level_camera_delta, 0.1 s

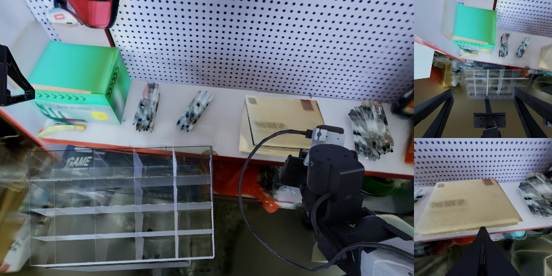R 223 464 242, 16 52 84, 98 0 -19, 0. L -287 239 210, -2 89 45, 100 -1 6, 98. Camera 550, 1 86 52, 100 -2 0

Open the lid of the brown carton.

R499491504502498500500 L500500500
